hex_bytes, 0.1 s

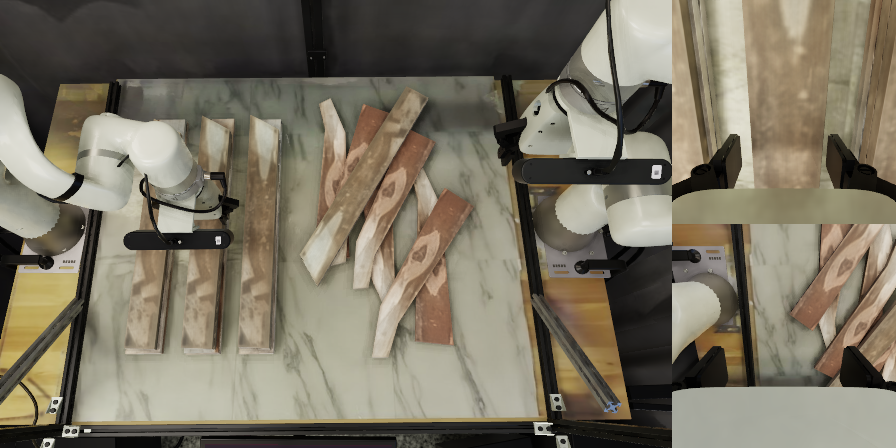R 298 654 346, 0 100 0, -100 0 1, 88. L -268 897 343, -1 100 0, 100 1 1, 71. Camera 954, -1 94 34, 100 1 0

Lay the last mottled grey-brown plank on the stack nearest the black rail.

8008008008008008000118498E278980880784F086
